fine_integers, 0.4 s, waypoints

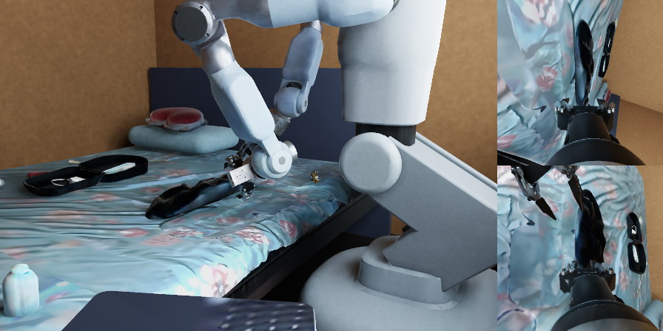R 490 -75 81, 54 20 -82, 83 0 55, 40. L 428 54 94, 75 -52 -40, 47 0 88, 88. Camera -311 1142 433, 52 -83 -21, -85 -53 0
48958,-7479,8084,18946,20147,7879,4005,42829,5429,9374,16379,11674,4467,8767

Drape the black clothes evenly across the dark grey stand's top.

49155,-7198,8346,18879,20146,7991,0,42829,5425,9367,16371,11679,4459,8850
